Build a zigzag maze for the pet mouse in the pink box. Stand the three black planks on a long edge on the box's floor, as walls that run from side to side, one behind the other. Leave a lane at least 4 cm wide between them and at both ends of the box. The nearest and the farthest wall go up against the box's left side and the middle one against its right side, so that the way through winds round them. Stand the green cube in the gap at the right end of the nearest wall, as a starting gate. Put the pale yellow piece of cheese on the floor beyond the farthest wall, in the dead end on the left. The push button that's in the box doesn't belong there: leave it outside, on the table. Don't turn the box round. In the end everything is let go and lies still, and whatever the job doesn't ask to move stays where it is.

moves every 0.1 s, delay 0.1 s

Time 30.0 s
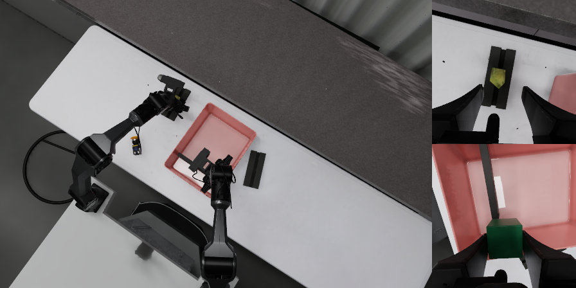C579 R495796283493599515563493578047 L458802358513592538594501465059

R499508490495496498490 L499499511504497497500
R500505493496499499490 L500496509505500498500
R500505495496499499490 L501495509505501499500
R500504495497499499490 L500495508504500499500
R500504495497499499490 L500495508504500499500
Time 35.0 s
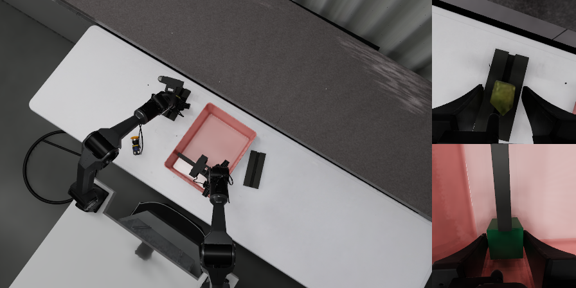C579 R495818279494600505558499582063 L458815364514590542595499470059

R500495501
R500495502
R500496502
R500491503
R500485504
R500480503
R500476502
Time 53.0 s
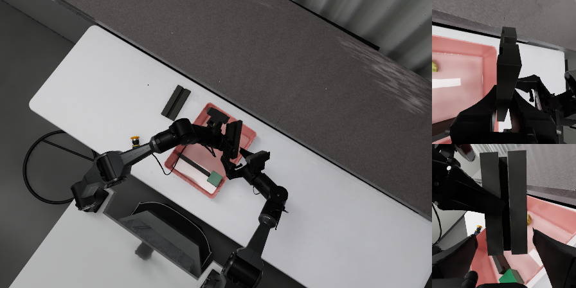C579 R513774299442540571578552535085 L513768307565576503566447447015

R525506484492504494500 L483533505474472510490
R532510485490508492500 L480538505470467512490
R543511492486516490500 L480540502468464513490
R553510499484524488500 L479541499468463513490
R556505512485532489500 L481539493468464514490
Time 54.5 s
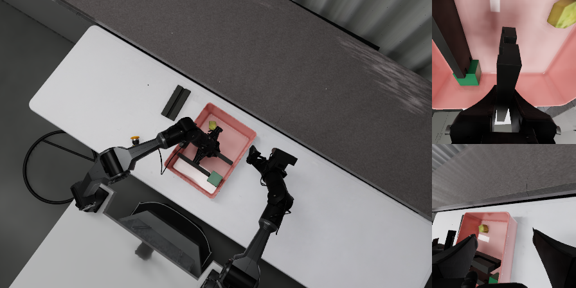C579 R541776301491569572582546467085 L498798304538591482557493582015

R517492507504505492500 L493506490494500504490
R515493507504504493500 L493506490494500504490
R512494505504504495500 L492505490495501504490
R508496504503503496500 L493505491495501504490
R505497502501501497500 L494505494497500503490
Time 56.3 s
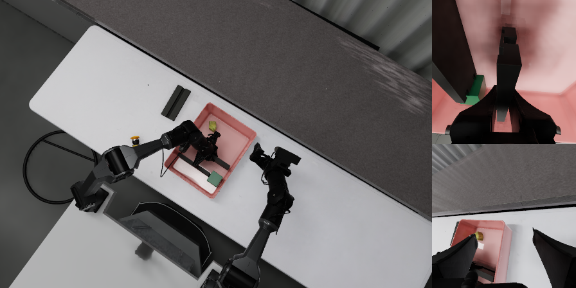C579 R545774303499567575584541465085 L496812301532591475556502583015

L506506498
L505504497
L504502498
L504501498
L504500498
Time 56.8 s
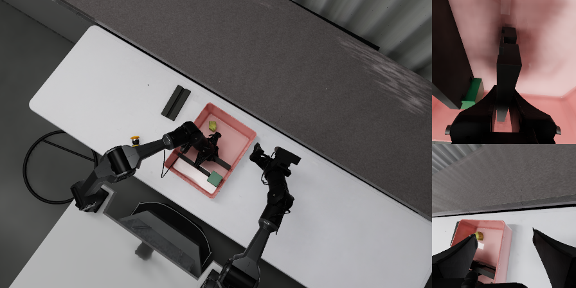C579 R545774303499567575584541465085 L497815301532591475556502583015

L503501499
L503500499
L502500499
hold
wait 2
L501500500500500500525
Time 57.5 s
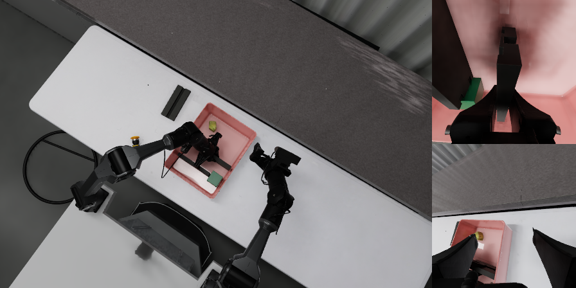C579 R545774303499567575584541465085 L497815301533591476557501582015

L501500500500500500524
L500500500500500500517
L499501501
L499501501
L498501501
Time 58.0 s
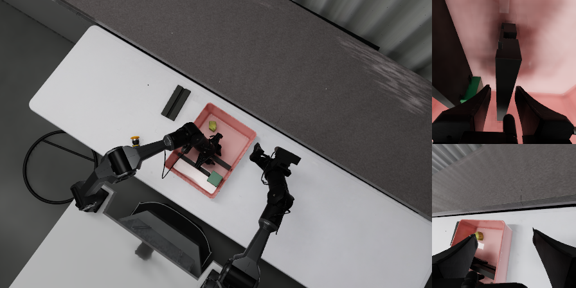C579 R545774303499567575584541465085 L498814301533591476557501582037

L498501501
L497495502
L496489502
L495482503
L494475504
L493471505501500500500
L492471507502500500500
L492473511504502499500
L492475514506503499500
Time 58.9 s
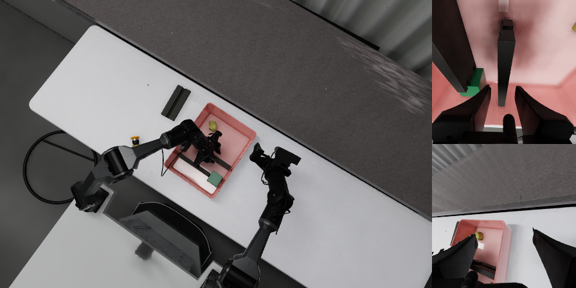C579 R545774303499567575584541465085 L497806302534591476558500581037

L490472526512507496500
L488468536517510494500
L483464554527517493500
L480462567535522492500
L475466573540526495500
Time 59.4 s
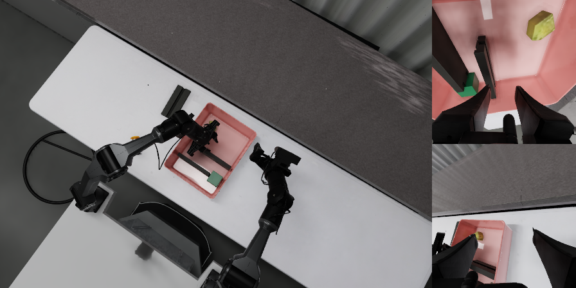C579 R545774303499567575584541465085 L494796314538591488568481571037

L474471576542527498500
L472481571539527502500
L471488566537526506500
L467501560534527511500
L462511558532528515500
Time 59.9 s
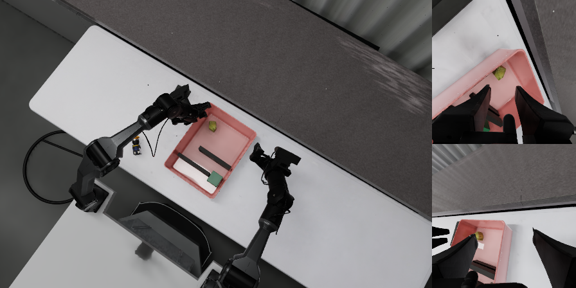C579 R545774303499567575584541465085 L484789340540591514587458525037

L455525554529532521500
L451534552527535525500
L451538546522534526500
L452539540518532525500
L463529530514525519500
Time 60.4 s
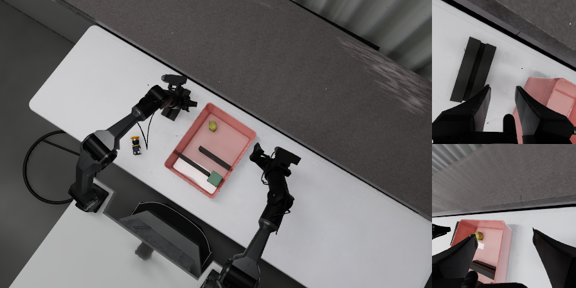C579 R545774303499567575584541465085 L465804357524594525594485468037

L474518523511519514500
L487507516508511508500
L493501512507506504500
L495499510506503503500
L496498510506502502500
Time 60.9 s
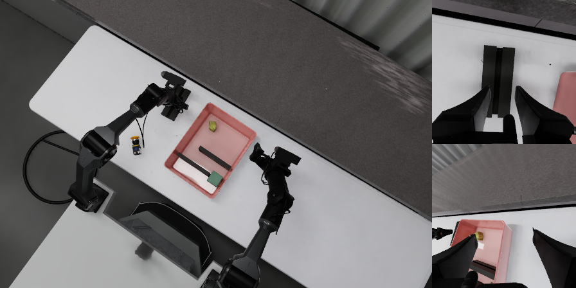C579 R545774303499567575584541465085 L460809360519595526588495453037

L496497510505502502500
L496497510505502502500
L497497508504501501500
L498498506503501501500
L499498503
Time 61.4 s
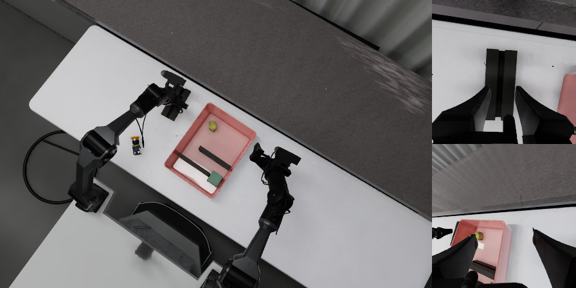C579 R545774303499567575584541465085 L459809362518594530587498452037

hold
hold
hold
L500499500500500500540
L500499500500499500540
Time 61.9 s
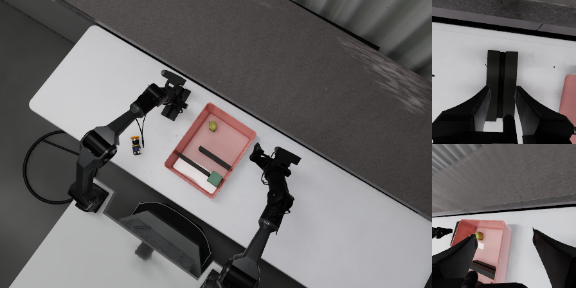C579 R545774303499567575584541465085 L459809362518594530587499451045

L500499500500499500532
L500499500500500500514
L500499500500500499505
hold
hold
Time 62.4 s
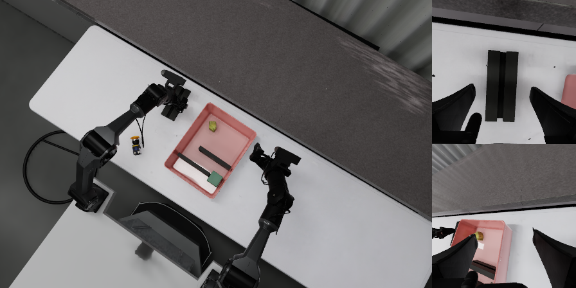C579 R545774303499567575584541465085 L459809362518594530587499451084

hold
L502505501
L502511502
L502523504
L502535505
L502537504
L501532503
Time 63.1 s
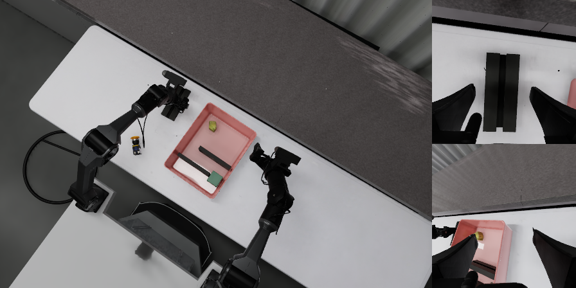C579 R545774303499567575584541465085 L460814364519593531587499451084

L501521502
L501514501
L500509501
L499506500
L499505499
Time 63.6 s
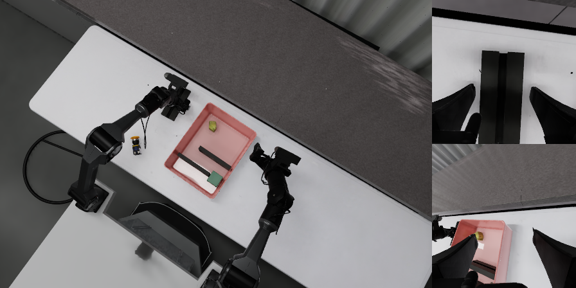C579 R545774303499567575584541465085 L460821365519593531587499451084

L499505499
L499505499
L499505499
L499504499
L499503499
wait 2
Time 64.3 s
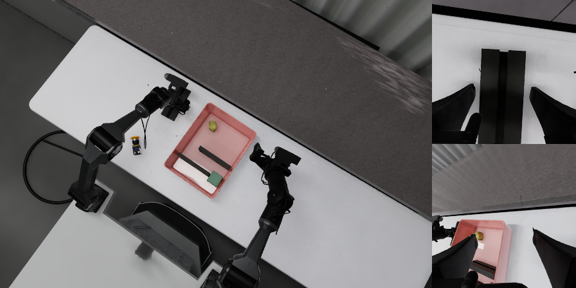C579 R545774303499567575584541465085 L460822365519593530587499451084

hold
hold
R494501505501498502460 L500500500500499500466
R488501510503496504460 L500500500500499500466
R471501523506491508475 L500500500500500500480
R456501534509486512494 L500500500500500500489
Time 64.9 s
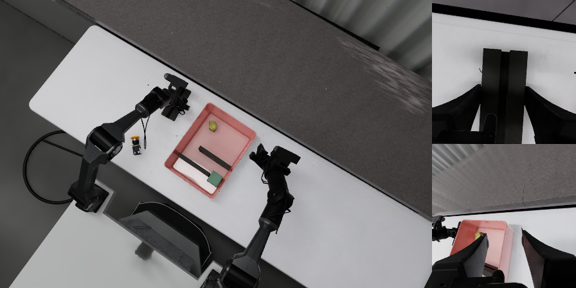C579 R543773305496565576584543467048 L460822365519593530587498451063

R441498544513481515500 L500500500500500501489
R431494548516478518500 L500500500500500501488
R431490545518479518500 L500494500
R434486539519481518500 L499488500
R449485527515485514500 L501478500501500500490
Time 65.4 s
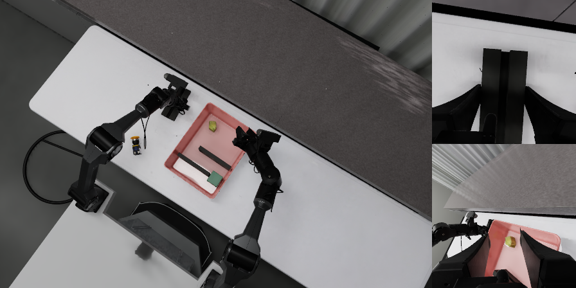C579 R520774326465544583577564498045 L459822365518594530588499452063

R461485517512488511500 L502470501
R475486506508492507500 L513452504505499493490
R483487500505494505500 L523437506509498488490
R487487496504494504500 L537425506512495481490
R489487496503495504500 L548418504514494475490
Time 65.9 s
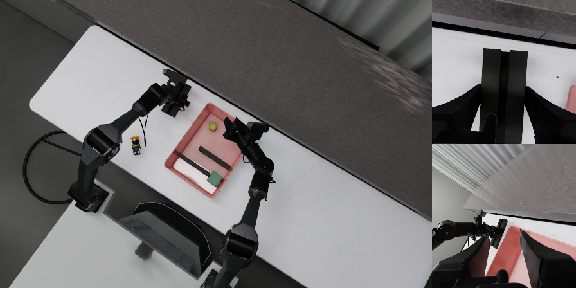C579 R513774331458535584572569508045 L462810367522591535589497454063

R488487495503495504500 L555420499512493470490
R488487495503495504500 L558423496511494468490
R490489496503495503500 L563431487506493465490
R493492496502497501500 L567436479502493462490
R496494498 L567443471498495463490
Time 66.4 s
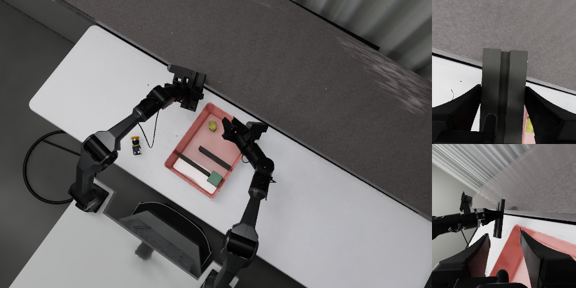C579 R510772331454532583570570512045 L482787365546575548588470463063

R498496499 L565448466496496464490
R499498499 L550455471497498471490
L537461478498499477490
L522468489500499485490
L512472496502499489490
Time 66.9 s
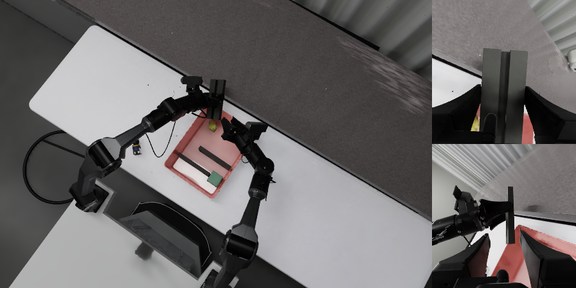C579 R510771330453531583570570513045 L500779354564562545576441473063

L508473499503500491490
L508473500504500492490
L508473500505500492490
L507473500505500492490
L506476500504501493490
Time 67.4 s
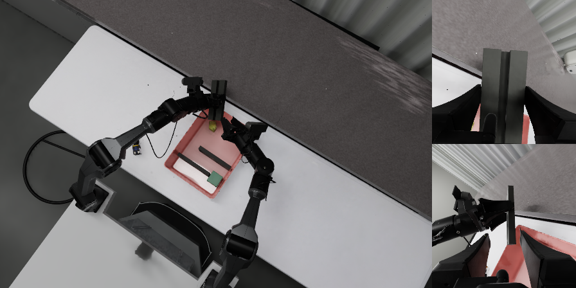C579 R510771330453531583570570513045 L502778353566560545574438474063

L504482499503501496490
L503490500
L502496500
hold
hold
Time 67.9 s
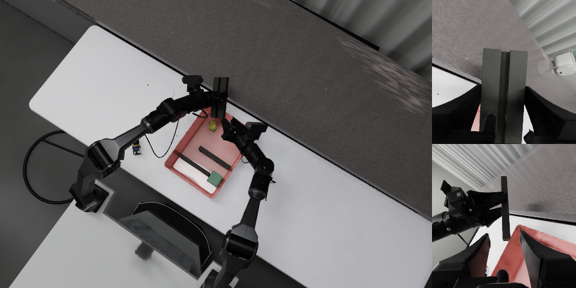C579 R510771330453531583570570513045 L503772353569555547571435472063

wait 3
R497502507
R494505515
R488508527499500501500 L499502500
R484513535 L499502500
R488513529 L499502500
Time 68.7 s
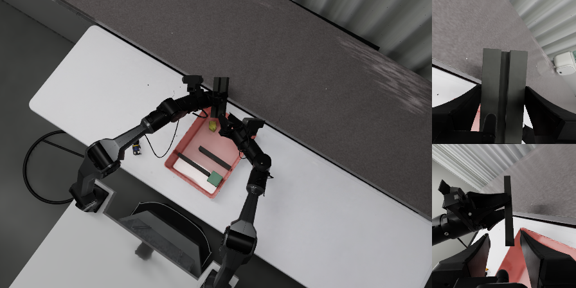C579 R506771335452530582569571515045 L503772353569555547571435472063

R493510521
R500505512
R505500507501503499500
R506498505501503499500
R506498504501503498500
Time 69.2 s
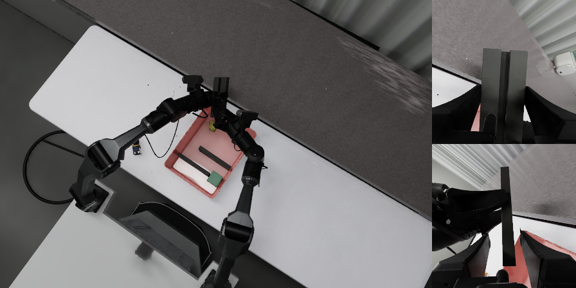C579 R502775341451531581568572514045 L503772353569555547571436472063

R506498504501502499500
R506498504
R505498503
R504500502
R503501501
R503501501
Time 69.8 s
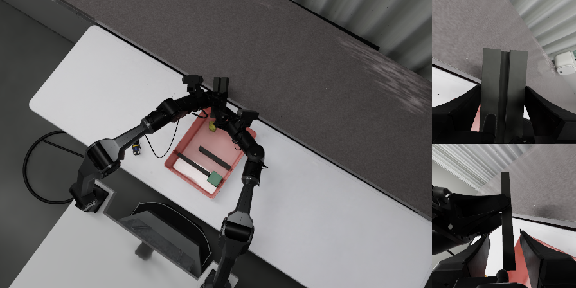C579 R503775342452531582569571514045 L503772353569556547571436472063

R502500500
hold
hold
hold
R500500500500500500461
R499500500500500500461
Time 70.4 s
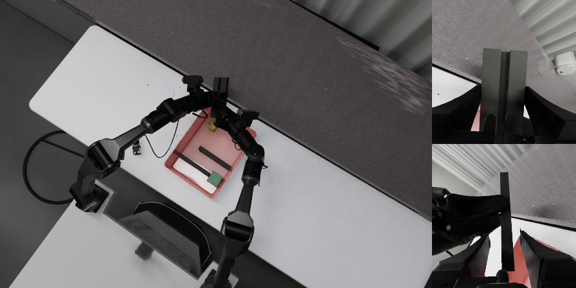C579 R503775342452531582569571513038 L503772353569556547571436472063

R500499500500500500477
R499499499500500500492
R500499500501500499492
R499499500501500499492
hold
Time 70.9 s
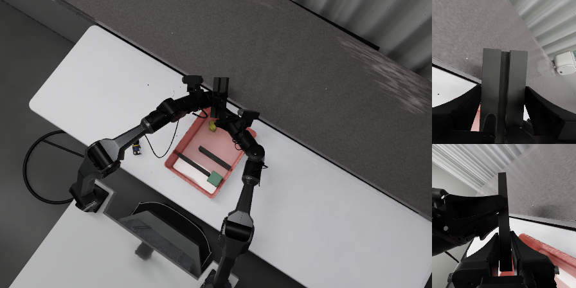C579 R504775342452531582569572512015 L503772353569556547571436472063

hold
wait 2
L500500500500500500523
L500500500500500500524
L500500500500500500516
R499498499
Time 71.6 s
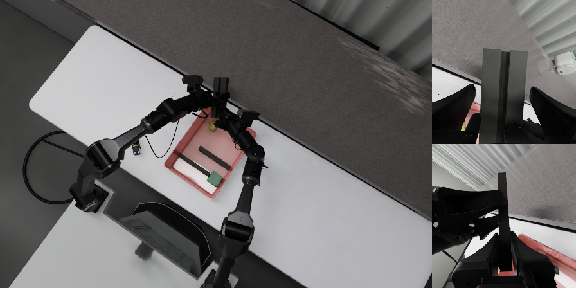C579 R504776342453531583570570513015 L503772353569556547571436471084

R499498499
hold
hold
L496498497
L492495494
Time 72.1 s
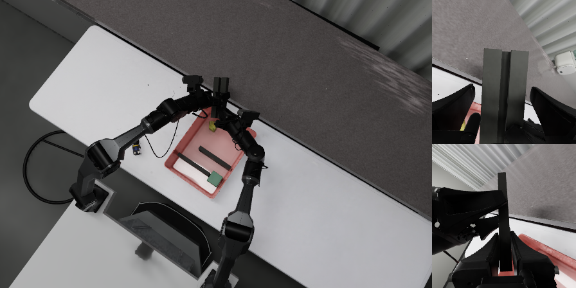C579 R504775342453531583570570513015 L503772353569556547571436471085

R500500498500498497490 L487491491
R500501496501496493490 L485486490
R502503490503491484490 L484484494501499499500
R504503484505487476490 L484484499502498498500
R508506477506481467490 L477487507503497500500
